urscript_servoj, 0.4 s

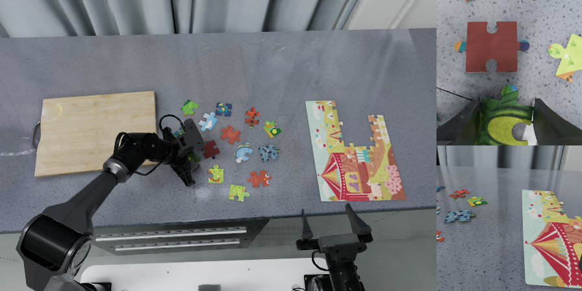R joints 3 0 1 2 11 -3, 171 -285 76, 99 5 -14, 6 -99 8, 104. L joints -27 102 -72 -28 44 53, 341 40 13, 19 -46 -87, -92 -39 0, 42. Camera -1 4 859, 41 -4 -91, -3 -100 3
servoj([0.0547, 0.0078, 0.0198, 0.0312, 0.1954, -0.0467]) # right
rq_move(0) # right
servoj([-0.4647, 1.7803, -1.2598, -0.4801, 0.7715, 0.9300]) # left
rq_move(153) # left

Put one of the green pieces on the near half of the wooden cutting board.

servoj([-0.4596, 1.7119, -1.2937, -0.4535, 0.8642, 0.9046]) # left
rq_move(165) # left
